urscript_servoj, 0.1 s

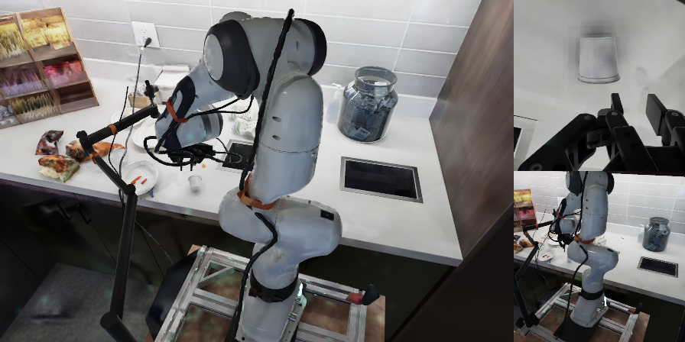R joints 2 11 47 -143 -2 160 24, 311 402 84, -1 20 -98, -42 89 18, 30. Camera -397 -75 877, 68 21 -71, 29 -96 0
servoj([0.0293, 0.1917, 0.8215, -2.5042, -0.0312, 2.7847, 0.4174])
rq_move(169)

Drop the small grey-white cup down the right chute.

servoj([-0.0056, 0.1278, 0.8415, -2.5159, 0.0149, 2.7003, 0.3808])
rq_move(170)
